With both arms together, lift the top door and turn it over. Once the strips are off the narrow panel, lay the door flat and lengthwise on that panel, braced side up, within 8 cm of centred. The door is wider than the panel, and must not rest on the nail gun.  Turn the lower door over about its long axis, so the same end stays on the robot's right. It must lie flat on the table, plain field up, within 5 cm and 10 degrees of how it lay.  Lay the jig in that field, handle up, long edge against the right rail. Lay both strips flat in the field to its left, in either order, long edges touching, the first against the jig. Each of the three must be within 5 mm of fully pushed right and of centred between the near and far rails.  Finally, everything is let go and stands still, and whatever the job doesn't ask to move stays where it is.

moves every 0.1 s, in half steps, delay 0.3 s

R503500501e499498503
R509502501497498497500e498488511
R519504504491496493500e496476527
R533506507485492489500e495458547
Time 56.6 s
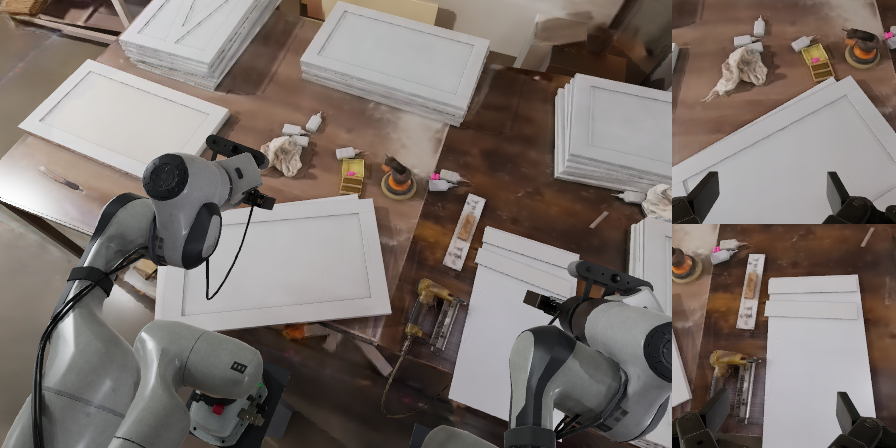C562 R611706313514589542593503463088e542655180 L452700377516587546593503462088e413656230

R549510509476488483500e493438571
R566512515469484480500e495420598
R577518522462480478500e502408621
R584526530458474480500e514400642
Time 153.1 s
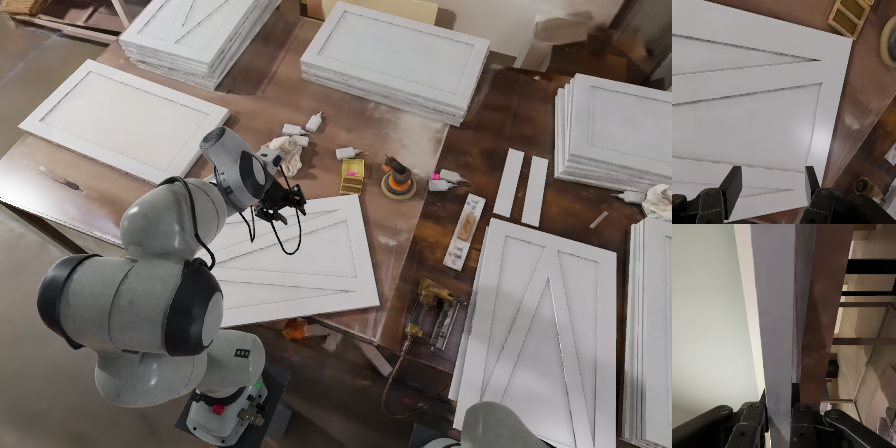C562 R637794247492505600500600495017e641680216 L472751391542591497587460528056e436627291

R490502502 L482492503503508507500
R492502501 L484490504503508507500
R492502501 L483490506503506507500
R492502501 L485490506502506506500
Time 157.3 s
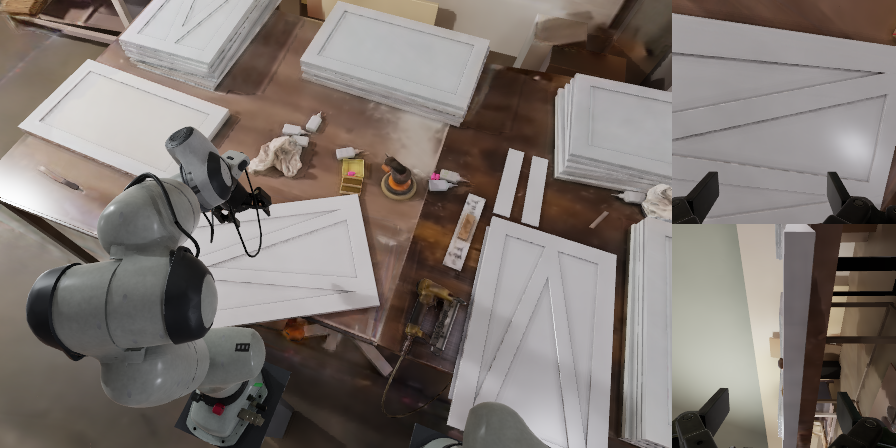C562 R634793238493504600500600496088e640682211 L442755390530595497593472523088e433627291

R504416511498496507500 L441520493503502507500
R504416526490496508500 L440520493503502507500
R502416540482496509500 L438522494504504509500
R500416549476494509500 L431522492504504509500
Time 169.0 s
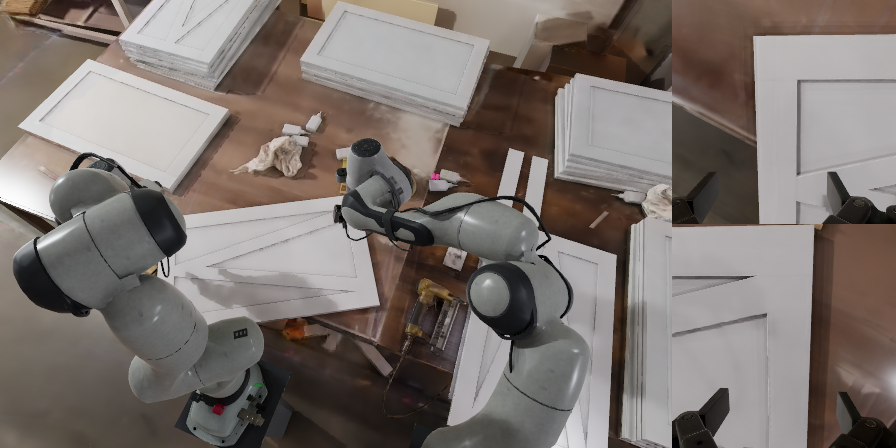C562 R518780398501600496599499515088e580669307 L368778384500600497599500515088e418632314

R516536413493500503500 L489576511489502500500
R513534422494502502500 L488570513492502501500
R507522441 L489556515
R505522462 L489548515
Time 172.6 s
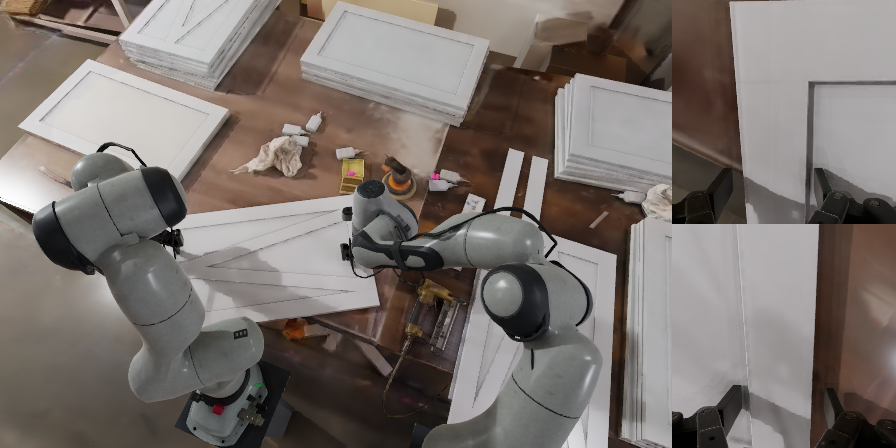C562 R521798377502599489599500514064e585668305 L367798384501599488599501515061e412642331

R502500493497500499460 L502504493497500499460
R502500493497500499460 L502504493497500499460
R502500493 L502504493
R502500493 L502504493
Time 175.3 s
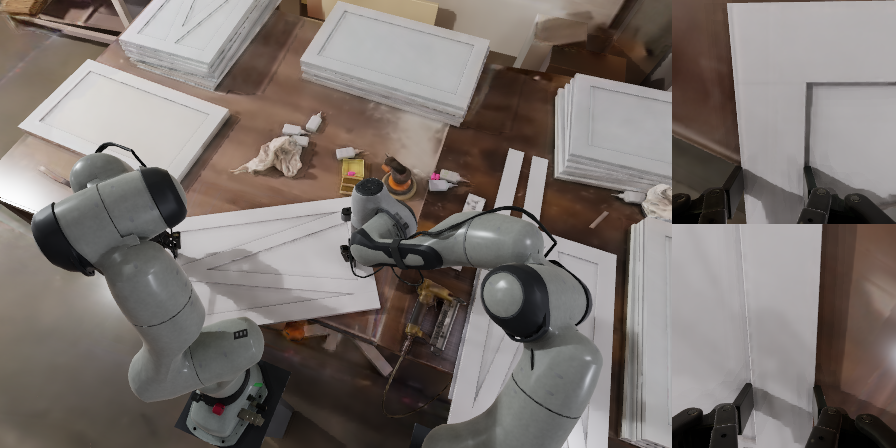C562 R522797374503599485599499514052e585667305 L368798381503599485599500515052e413642331

R492422567526508505490 L495406615526508505490
R491418572529508504490 L495400622528510506490
R491414572533508502490 L495396622530508506490
R491410572536508503490 L497394619532508505490
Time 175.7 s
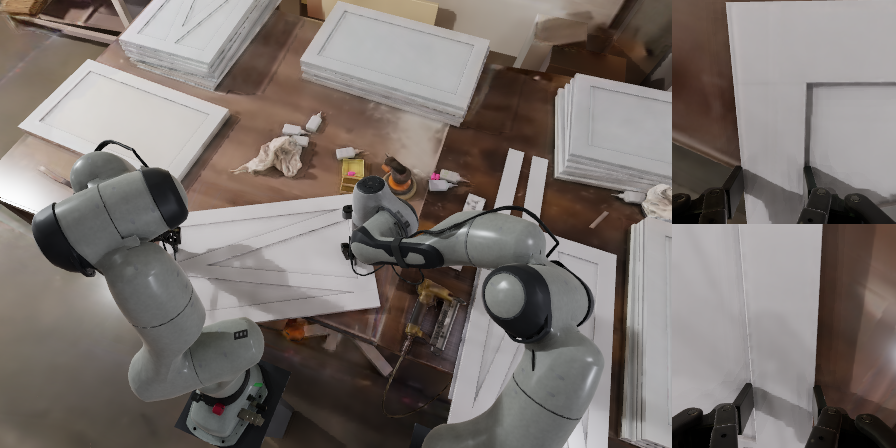C562 R522796377502599487599500512052e585667304 L368795387502599487599500513052e413641330

R493406571537508503490 L497392615534508504490
R492404569539508502490 L500390611536508503490
R494404567541508501490 L501386607537508503490
R494402567541508501490 L500382605537508503490
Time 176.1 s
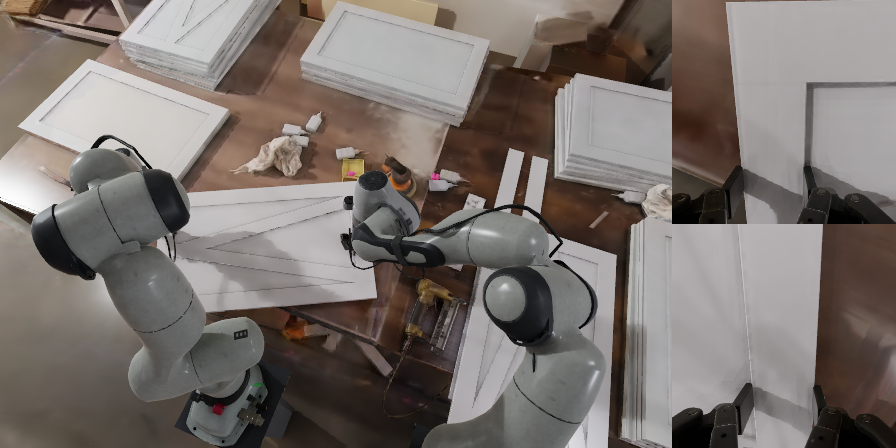C562 R521790383500600495600500508052e585664303 L368786399500600497600500509052e415639328

R493402565544506502490 L500376601538508505490
R493400565544506502490 L499372599540508504490
R492398563546506502490 L501370596542506503490
R492396563548506501490 L500368594544506502490
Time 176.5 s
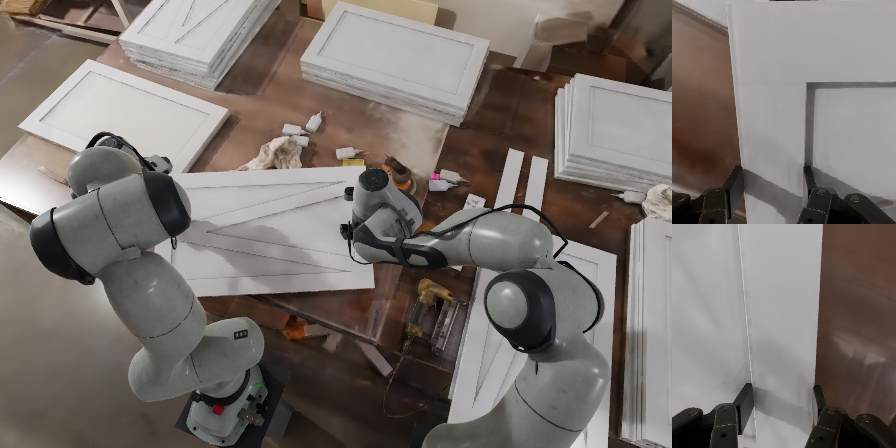C562 R521784389500600507600499504052e584660300 L368777410500600508600499505052e416637325

R491398561548506501490 L500368590545506504490
R489402560549506500490 L499368586546506504490
R488406558549504500490 L497372581546506504490
R487408556549504500490 L496374574546504504490
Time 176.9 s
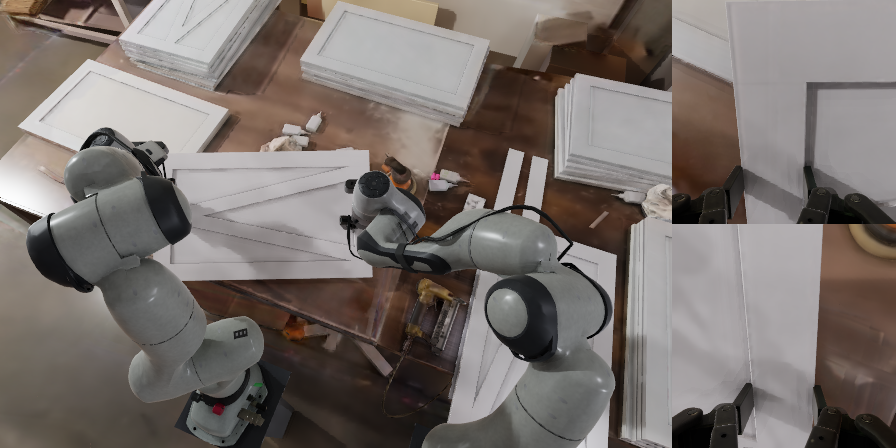C562 R521777395501598522600499501052e582655297 L369766420501597523600499502052e418635322

R486410553548504501490 L495376566545504504490
R485410551548502501490 L494376562545502504490
R486408548548502501490 L494376556545502504490
R486408546548500501490 L494376552545502504490
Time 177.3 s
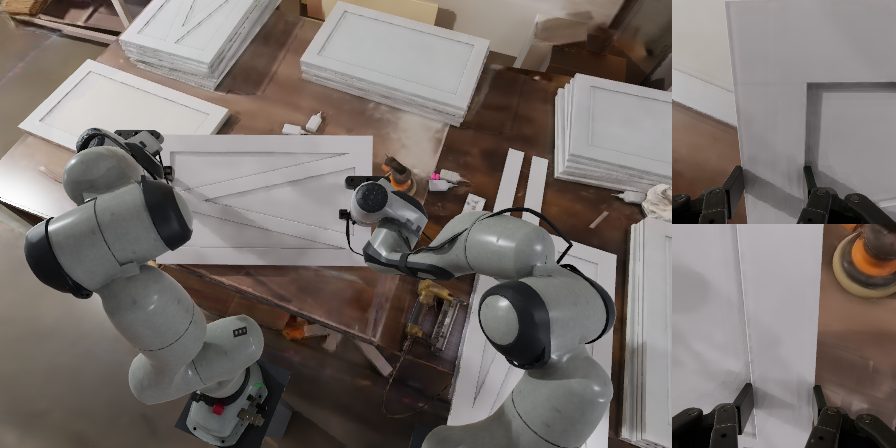C562 R521771402503592539600498497052e579652294 L370757429503592540600498498052e419634319

R485408544546500502490 L492378546545500504490
R484408541546500502490 L491380544545500504490
R484410541546498502490 L489382538545498504490
R482410541546498502490 L488382535545498504490
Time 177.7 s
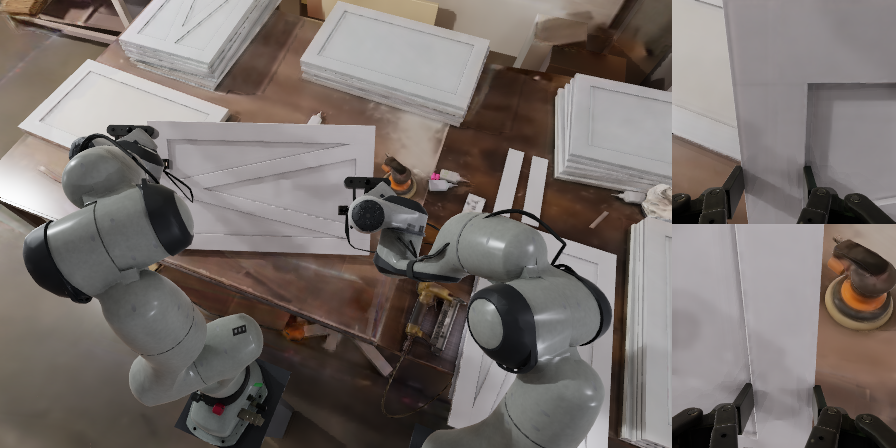C562 R521767407506582556600498493052e574650293 L370748435506582557600497494052e420633316

R479412540545496500490 L486386529545496504490
R479410540545496500490 L482388526544496502490
R478414536545496500490 L482394520544496502490
R477418535544494498490 L480398516544494502490
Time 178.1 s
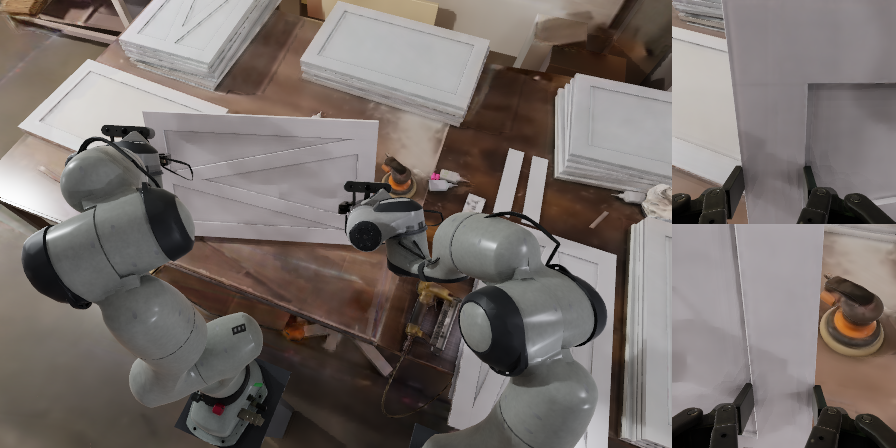C562 R522764411507572569600498491052e572649292 L371742438508572569600497492052e421632314

R477424530542494499490 L479406508542494503490
R475434525540494499490 L478414500541494501490
R474442521540492499490 L477420492539492502490
R473448519540492499490 L477426485539492502490
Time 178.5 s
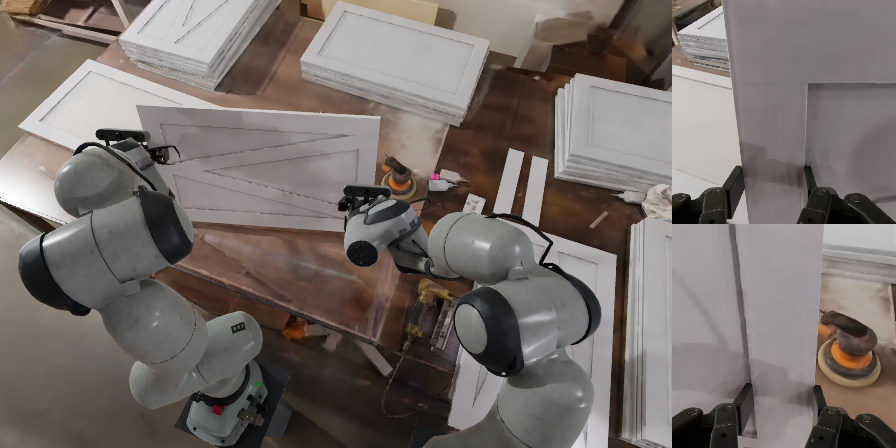C562 R522760415510558581599498489052e570649292 L371736440509558581599497490052e421631312

R471454520540492499490 L476430483540492504490
R471458520540490499490 L476432481540492504490
R471460520539490500490 L476436481539492502490
R471462520539490500490 L476438481537492503490
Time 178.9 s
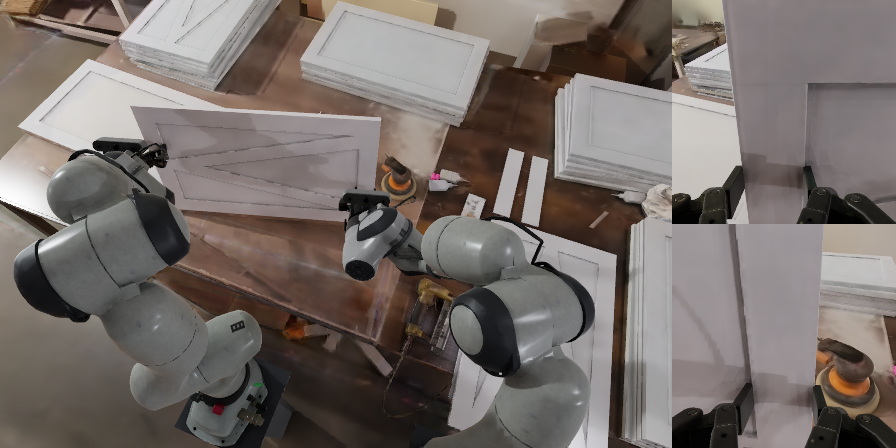C562 R523758418511543590599498488052e568650293 L372733439511543590599497490052e420631310

R473462519534490500490 L477440485535492502490
R473464519532492499490 L479444489531492503490
R474464516527492498490 L480448493527492503490
R476464516523492500490 L481452496524492501490
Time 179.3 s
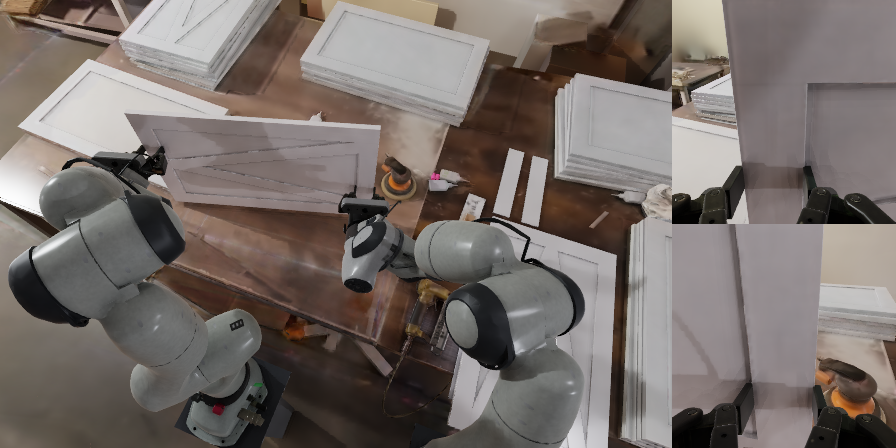C562 R522758420511527595599499488052e567652296 L371732436511528596599498490052e419631309

R475462514519490499490 L481456501518494502490
R476462511513490499490 L481458505513494501490
R476460509510490498490 L481458507511494500490
R476458511510490498490 L482456509511494500490
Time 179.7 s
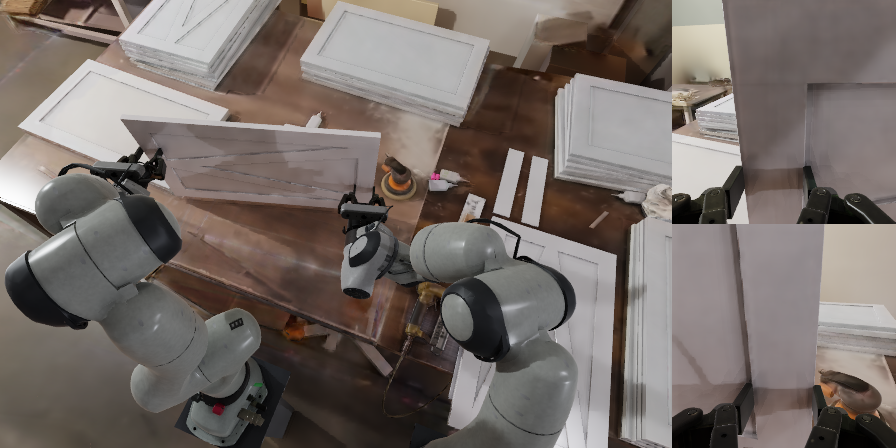C562 R522758421512518598599500488052e567655298 L371730434510518598599499490052e418631309

R476458511510490498490 L482456509509494501490
R477464507508492499490 L481460507509494501490
R479474502504492500490 L485466506505496502490
R483482496503494501490 L491474504
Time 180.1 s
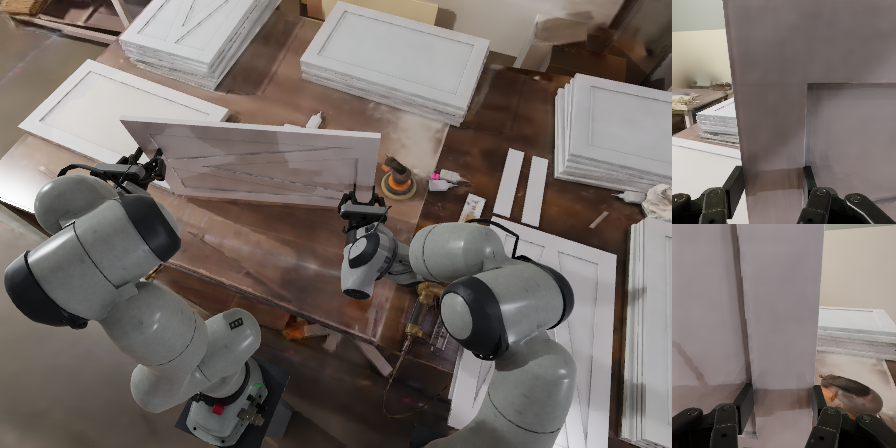C562 R522757422511515598599499489052e567656299 L370729434510515598600499490052e418631309

R491488493 L496482501
R495492493 L501492502
R499496492
R501500491 L504506500
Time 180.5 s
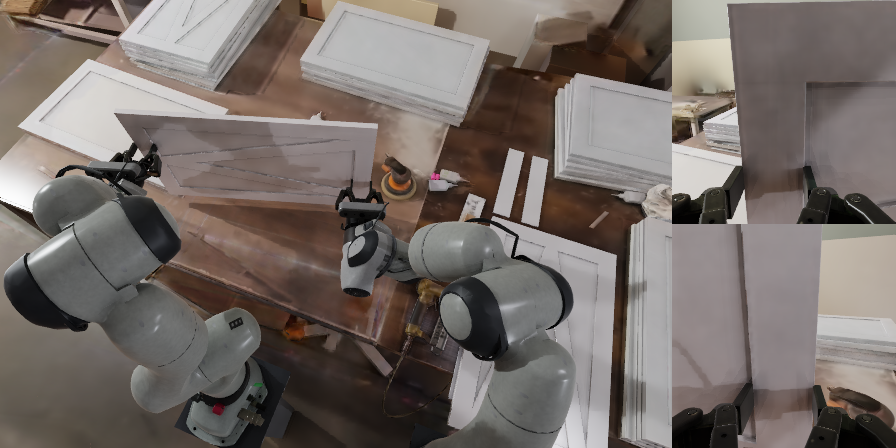C562 R519754423509512599600500491052e566656299 L368725435507512599600500493052e418631308

R502502493 L504508500
R502502495 L504508500
L504508500
L507506502
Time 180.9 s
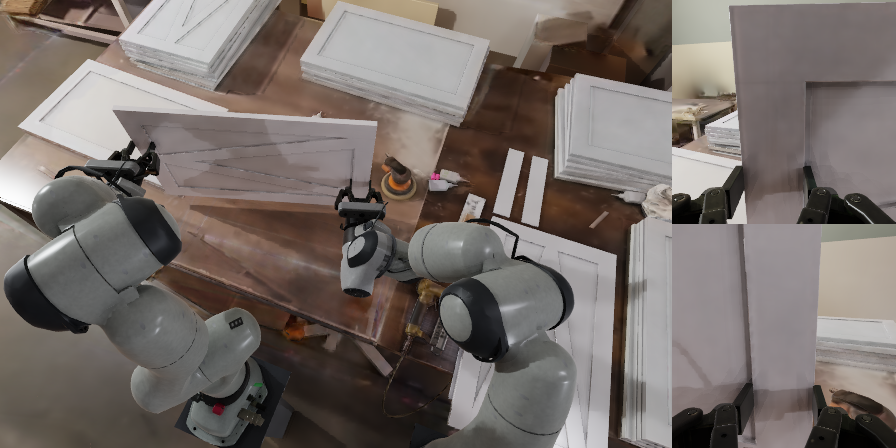C562 R519753423508512599600500492052e566655298 L368724435507512599600500493052e419630307

R503500503 L507506502
R503500503 L507504502
R503500503 L505504502
R502498506 L505504502
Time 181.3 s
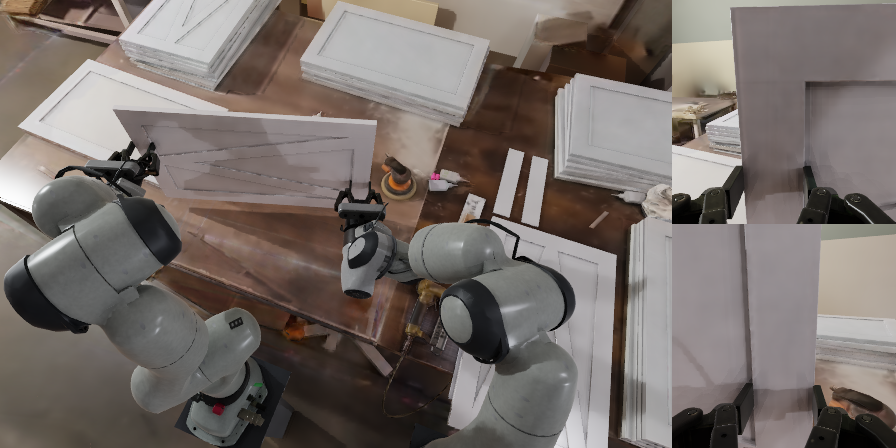C562 R519753422507512599600500493052e566655298 L368724435507512599600500493052e419630307

R502498506 L504502500
R501498504 L504502500
R501498504 L504502500
R500498504 L503502501
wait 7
R499510503 L502512499
R499518503 L502522499
R499532503 L502534499
R499542503 L502542499
R497544503 L502540499
R497544503 L503536501
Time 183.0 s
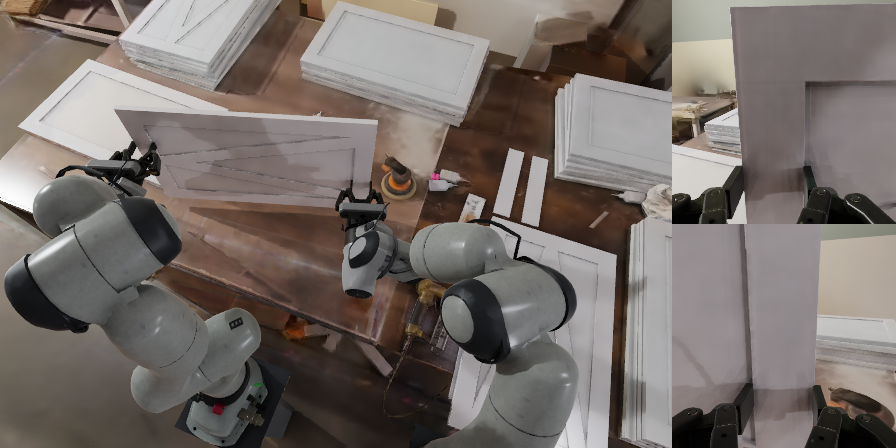C562 R519753422507512599600500493052e567655298 L368725435507513599600500493052e418631308

R495542504 L501528502
R494538507 L501524502
R495534508 L501520502507500502490
R495534508 L499518503507500502490
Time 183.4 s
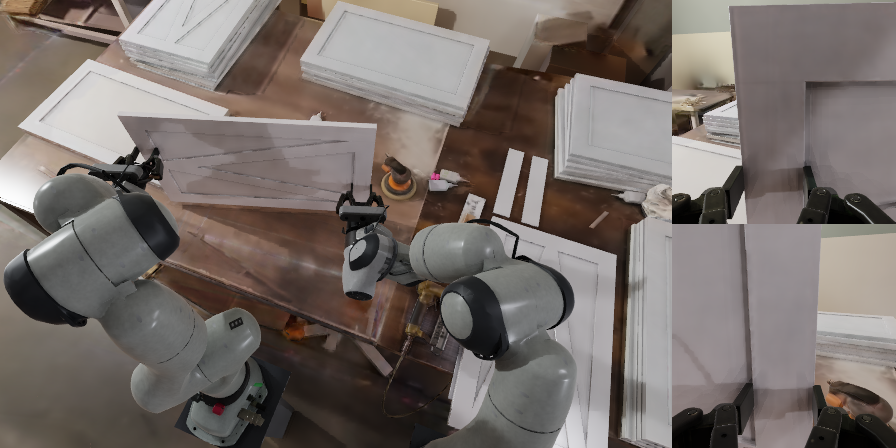C562 R520757421508513599600498492052e567656299 L368730434507515599600499493052e417631310

R493536509 L499520503507500502490
R493534509 L499516503507500502490
R493530509 L499510503505498502490
R492524507 L499504503505498502490
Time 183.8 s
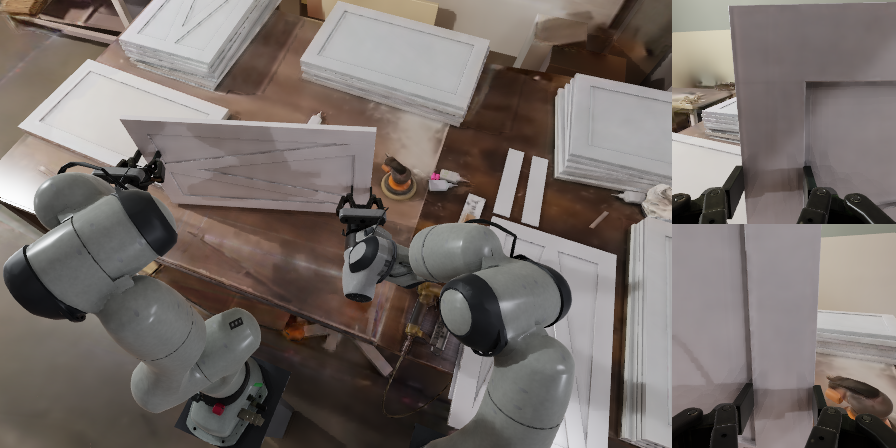C562 R520760421508513599600498492052e567658301 L368733434508515599600498492052e415632312

R494520507 L499500503507498502490
R494518507 L501500502507498502490
R493518505 L501500502507498502490
R494518502
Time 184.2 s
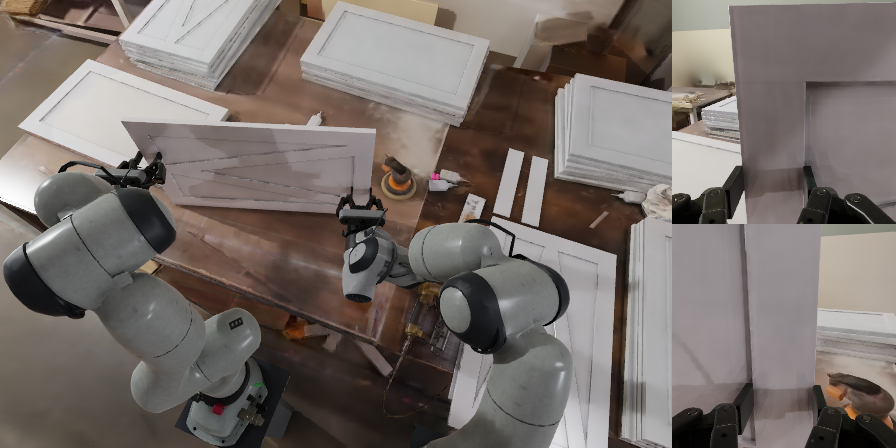C562 R520761422508513599600498492052e567659302 L368735435508515599600498492052e415633313

R494512500
R495506498
R497498497 L499498496
R498498494 L500498496
